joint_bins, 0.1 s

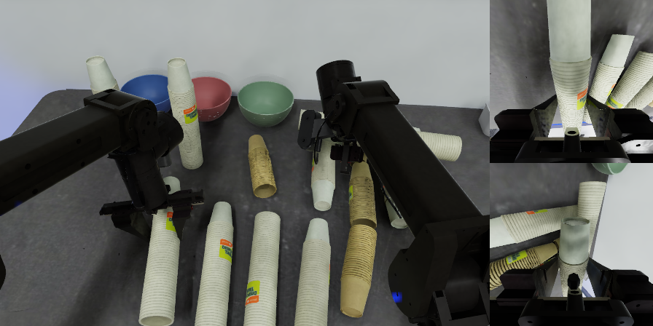R joints 15 151 151 -55 28 -73, 622 -223 124, 59 -32 -74, 77 -8 64, 47. L joints -19 130 116 -83 12 -27, 375 124 76, -21 -16 -96, 15 -98 13, 49. Camera 72 -47 607, 68 7 -73, 10 -100 0

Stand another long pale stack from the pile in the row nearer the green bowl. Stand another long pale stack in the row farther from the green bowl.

130 127 126 124 128 132 104 130 124 126 131 127 132 110
